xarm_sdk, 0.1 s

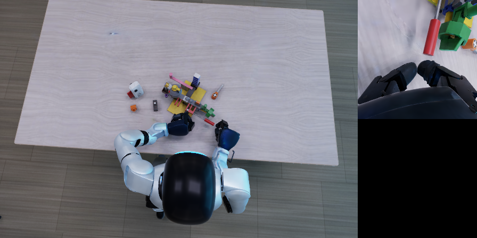R 219 -148 31, 52 24 -82, 85 -21 48, 0, tips -14 88 123, -12 94 121, -51 51 54. L 272 3 41, 85 -27 -45, -31 -95 -1, 19, tips 1 69 126, 2 94 130, 43 43 56. Camera 31 27 996, 23 1 -97, 3 -100 0
right.set_servo_cartesian([219.4, -148.2, 31.0, 149.9, -18.2, 86.5])
right.set_gripper_position(0)
right.move_thumb(-13.6, 87.6, 122.7)
right.move_index(-12.3, 93.6, 121.5)
right.move_middle(-51.3, 50.9, 53.5)
left.set_servo_cartesian([271.9, 3.3, 40.6, -178.6, -63.2, -19.4])
left.set_gripper_position(167)
left.move_thumb(1.5, 68.6, 125.7)
left.move_index(2.1, 93.6, 129.9)
left.move_middle(42.7, 42.5, 56.4)

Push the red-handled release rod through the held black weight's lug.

right.set_servo_cartesian([218.5, -142.7, 29.9, 149.6, -18.2, 86.9])
right.move_thumb(-13.6, 87.9, 122.5)
right.move_index(-12.3, 93.8, 121.6)
right.move_middle(-51.3, 50.9, 53.4)
left.set_servo_cartesian([268.8, 0.6, 40.6, -179.4, -63.2, -19.5])
left.set_gripper_position(0)
left.move_thumb(1.4, 69.1, 125.6)
left.move_index(2.2, 94.0, 130.1)
left.move_middle(42.7, 42.5, 56.3)
